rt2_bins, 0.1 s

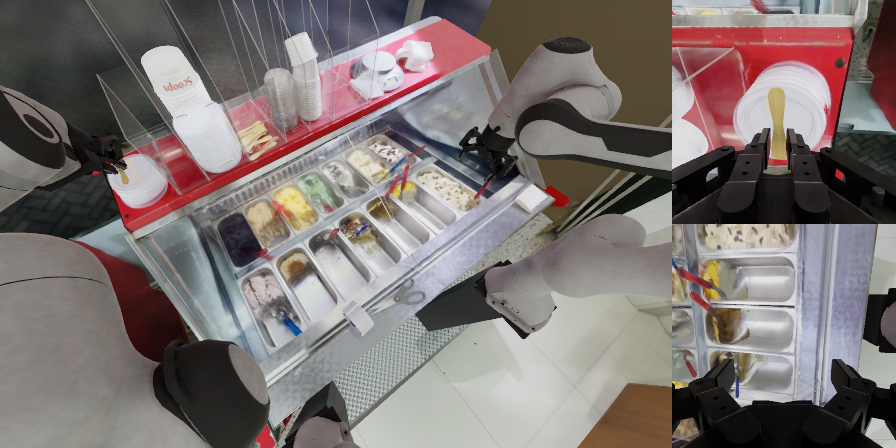R 331 -385 309, -1 0 -100, -100 -2 1, 85. L 755 411 445, 35 -12 -93, 4 99 -11, 15. Camera 172 211 888, 37 -25 -90, -57 -82 0

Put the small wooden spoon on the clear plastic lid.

0 128 128 128 128 128 128 0 132 128 126 128 128 128 254
